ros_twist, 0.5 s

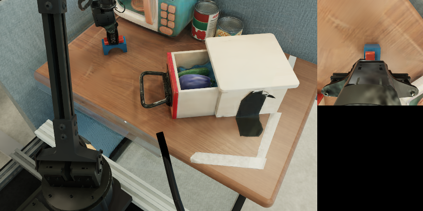R 322 213 43, 0 0 -100, 68 73 0, 15. Camera -75 -203 504, 50 35 -79, 58 -82 0

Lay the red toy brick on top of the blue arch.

twist: {linear: {x: -0.001, y: -0.003, z: 0.010}, angular: {x: 0.00, y: 0.03, z: -0.01}}
gripper: {position: 0.036}
